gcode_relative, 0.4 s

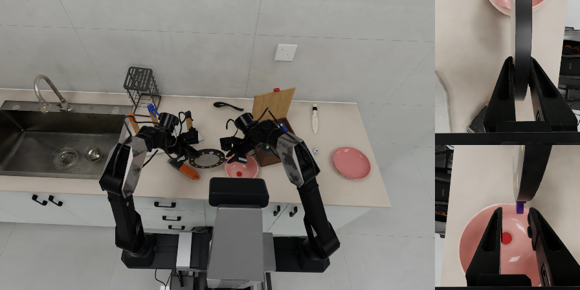R 327 -7 150, -7 55 -83, 99 13 0, 23. L 314 130 200, 9 -69 -71, -99 -12 0, 11. Camera -172 47 1051, 53 0 -85, 2 -100 2

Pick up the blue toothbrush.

T1 G91 G1 X0.9 Y-7.4 Z6.8 A0.1 B-0.1 C-0.1 S24.4
T2 G91 G1 X0.0 Y0.0 Z0.0 A0.0 B0.0 C0.0 S0.0
